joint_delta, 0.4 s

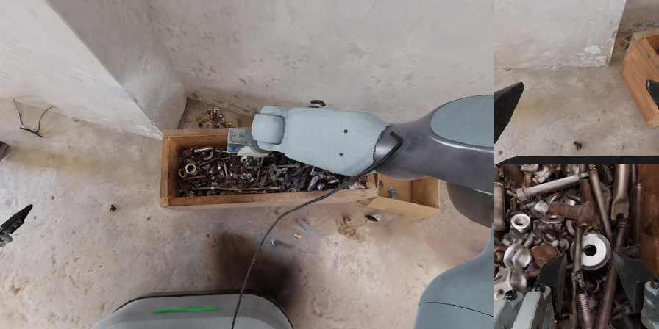R joints 10 54 -93 76 41 -22 -26, 460 -167 111, 7 20 -98, 100 -6 6, 44. L joints 116 -75 -72 -137 -20 32 38, 308 324 398, 80 -22 -56, -27 -96 0, 101. Camera 227 -158 868, 27 -1 -96, -5 -100 0

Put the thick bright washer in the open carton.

R490509501485500506503501
